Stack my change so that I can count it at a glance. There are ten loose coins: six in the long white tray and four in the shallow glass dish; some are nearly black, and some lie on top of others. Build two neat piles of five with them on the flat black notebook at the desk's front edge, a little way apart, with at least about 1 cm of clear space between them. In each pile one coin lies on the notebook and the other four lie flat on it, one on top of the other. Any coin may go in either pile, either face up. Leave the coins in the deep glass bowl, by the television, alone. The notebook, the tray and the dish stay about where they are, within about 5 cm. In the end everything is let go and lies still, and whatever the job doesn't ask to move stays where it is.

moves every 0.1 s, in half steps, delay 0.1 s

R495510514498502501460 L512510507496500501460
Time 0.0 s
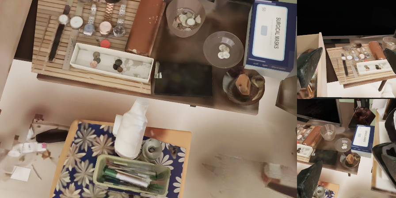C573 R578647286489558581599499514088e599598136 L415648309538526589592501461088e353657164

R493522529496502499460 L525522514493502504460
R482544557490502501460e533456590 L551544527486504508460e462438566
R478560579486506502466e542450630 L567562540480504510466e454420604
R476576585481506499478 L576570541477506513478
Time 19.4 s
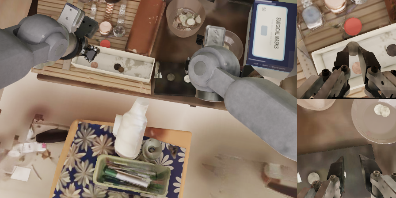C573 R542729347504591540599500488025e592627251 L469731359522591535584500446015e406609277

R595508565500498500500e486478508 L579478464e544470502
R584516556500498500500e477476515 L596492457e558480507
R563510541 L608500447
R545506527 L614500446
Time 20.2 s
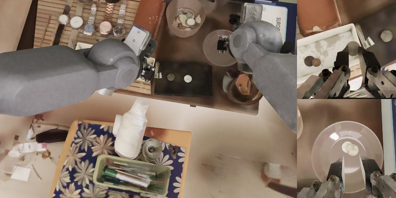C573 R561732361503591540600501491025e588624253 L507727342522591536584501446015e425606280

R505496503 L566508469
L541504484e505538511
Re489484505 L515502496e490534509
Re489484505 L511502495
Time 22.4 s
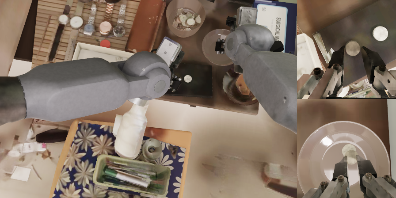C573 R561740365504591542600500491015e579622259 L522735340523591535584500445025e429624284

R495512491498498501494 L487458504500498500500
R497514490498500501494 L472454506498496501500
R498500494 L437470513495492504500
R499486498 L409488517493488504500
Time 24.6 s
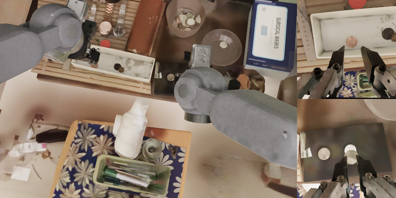C573 R532730336503591541600500492015e584609253 L466731350507598520595500468025e406612278

R504530513e508542508 L499536504
R502522508e515542502 L499520504e518498505
R498516501 L499516502e519492503
R498508499 L495510504
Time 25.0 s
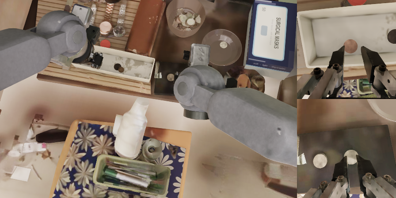C573 R533735338504591541600500492015e584615255 L466738350507598520595499468025e409615280

L494510502
R501502502500500500514e513522496 L499510496500498500494
R501500502500500500512e517524495 L498512494500500500494
R499500498499500502509 L498510494500500500483
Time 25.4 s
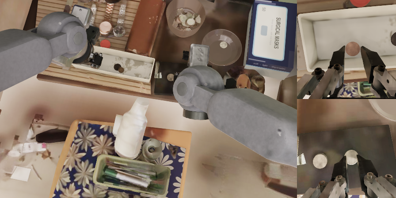C573 R533735339504591541600499492020e585617254 L466739351507598521595500469023e410615280

L498510492500500500486
R500486500 L498510492498500501492e509494502
R500472500 L500510492498500501493e511494501
R510464512e515500488 L500496500498500501493
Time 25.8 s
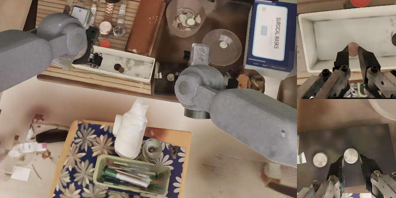C573 R533734338503592540600500492026e587618254 L466739351507597521595500469015e411614280

R518464520e517502487 L501482504498500501493
R542480540500498500500 L504460505
R561492556 L504444507
R585498574502498499500 L528448496504502499490
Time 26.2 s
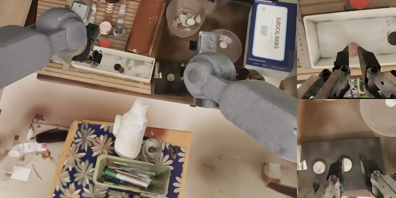C573 R537729344502592540600500495026e589618252 L466734351506598520595500469015e412611279

R595504580502496499500 L549458489
R591510573e478496517 L580478476503506497490
R580516563499500498500e465494524 L599492475507506496490
R556512545 L613502465506506498490
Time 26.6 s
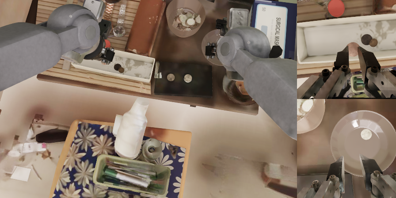C573 R553730358500591541600501498026e587619253 L478727349508597523595500468015e415607279

R544508531 L622502460506508498490e538536517
R518508512 L626502459507508496490e532550518
R505506503e481482507 L630504458505506495490
Re479476508 L614504462505506496490
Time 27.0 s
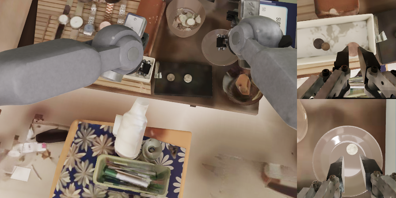C573 R559731363501591541600500498026e584619256 L502727342510596528593501464015e424612281

R507498502 L594502474505504496490e537548513
R506496500 L558504484e510558514
R502498501 L547506483499500496490
Re488486503 L521502494
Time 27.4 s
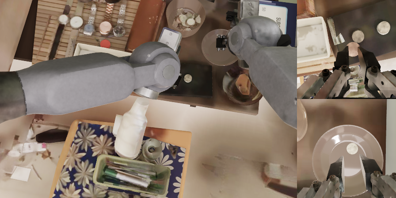C573 R560731363501591540600499498026e581617257 L518728336512595530592501461015e432619283

Re488486503 L506500500e497514503
R504498501 Le492514502
hold
hold
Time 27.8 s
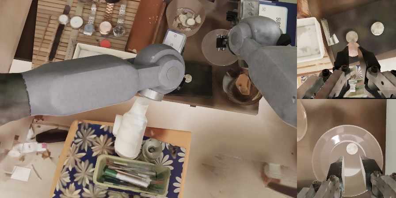C573 R560731363501591540600499498026e580616257 L520728336513594530592500461015e433622284

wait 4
R503518512 L505514511
R504538524 L510526522
R507544519 L508530521e504552505
R505536511e474518518 L502528516e495556505
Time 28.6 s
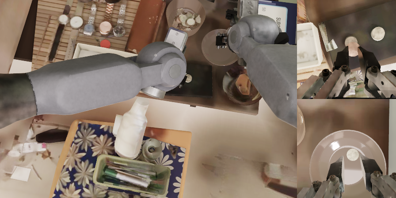C573 R560735367501591541600500498026e578618259 L521731339512594531592501461015e434625284

R504522505e477504513 L507520504
R505514503 L504512501
R504512499 L504506499
R501514498 L503504497e492520500
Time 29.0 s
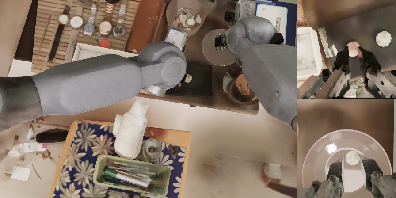C573 R560739368501591541600500498026e574621261 L521734340512594530592500462015e434632285

R501514496500498500494 L502500499500502500514e492522500
R502514493500498500494 L503500497499500498511
R502512491498500501483 L502498499499500498508
R500512492498500501486e493498504
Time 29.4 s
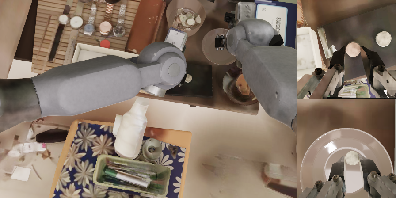C573 R561740368501591542600500498019e574621261 L522734340513594531592500461024e433634285

R500512492498500501492e491498505 L501486498
R500512492498500499494 L501472498
R501498496498500499494 L490462503500496500500
R500484500498500499494 L478460504498492501500
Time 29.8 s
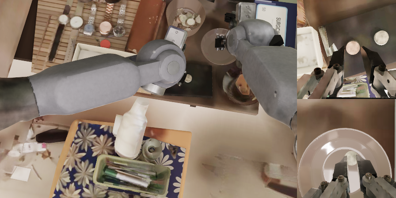C573 R561740368501591542600500498015e574620262 L521731340513595530592500462025e431633285

R494462493 L449476510490482503500e466506499
R486444487 L425490514486474502500e456520500
R467444463 L403500516482466501500
R454450444 L389500518480462503500
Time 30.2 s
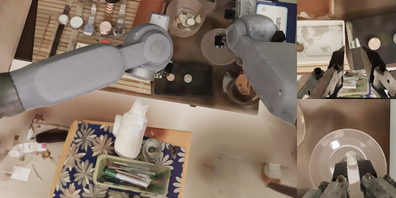C573 R559733365502591541600499497015e575614260 L508728342507597524597499476025e425634285

R436472426 L400502521484466502500e455524494
R428490418 L415506521488470501500e461532494
R423502409 L448510506489480499500
R424502411 L466506505492488500500
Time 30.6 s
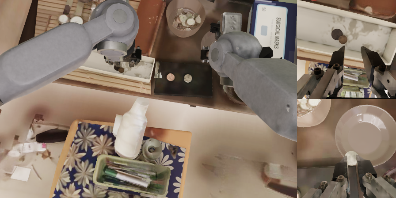C573 R547728351502591541600499497015e578605255 L488729345500599514600500499025e417637284

R433500423 L486500502496494501500
R442500433e523502487
R461498455e528516490 L504500499
R469502469 L504500499
